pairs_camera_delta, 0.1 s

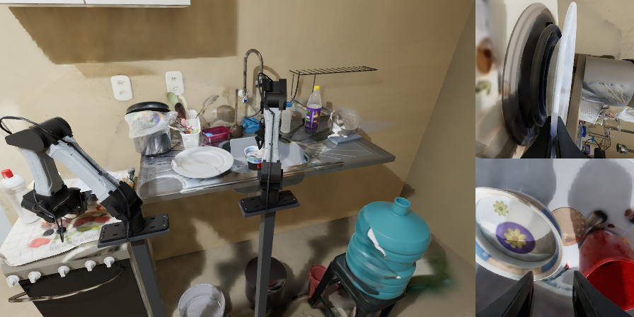R 132 -50 1280, -13 81 57, 68 49 -55, 36. L -607 141 1002, 11 -25 96, 0 -97 -25, 4. Camera 608, 0 -86 -50

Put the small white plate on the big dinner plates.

R: position x=+0 y=+0 z=+0 rotation rx=+0.0 ry=+0.1 rz=+0.0 grip=-1 | L: position x=+30 y=-65 z=-28 rotation rx=+1.1 ry=+5.9 rz=-3.6 grip=-4
